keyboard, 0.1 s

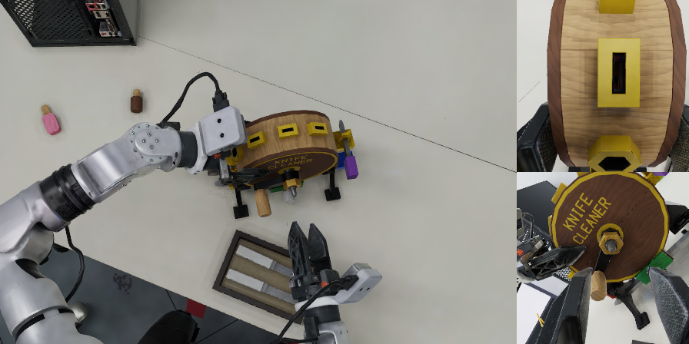R 66 811 171, -17 0 98, 60 80 10, 39. L -1 787 284, 84 51 17, 19 1 -98, 62. Camera 942, 0 95 30, 100 0 0

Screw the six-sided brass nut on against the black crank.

L> x40
